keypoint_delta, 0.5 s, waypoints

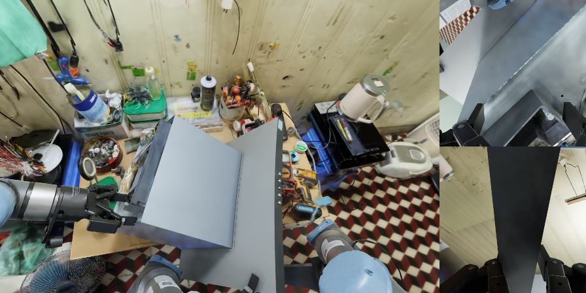R 159 630 -27, 36 -30 88, -82 -55 15, 38. L -168 603 135, 82 57 6, -42 53 73, 88. Camera 979, 8 87 48, 100 -9 0

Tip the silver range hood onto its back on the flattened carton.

R508475518465489509528530498 L507486516499502492498501504
